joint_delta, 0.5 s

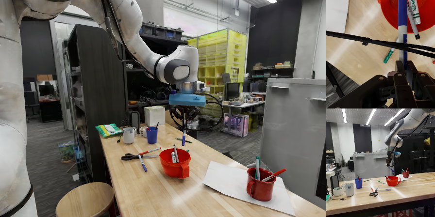R joints -19 5 7 -120 13 136 -43, 604 -103 212, 22 11 -97, -37 93 3, 10. Camera -44 -406 432, 82 54 -20, 54 -84 -1

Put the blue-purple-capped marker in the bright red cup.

R527401522334719653314490
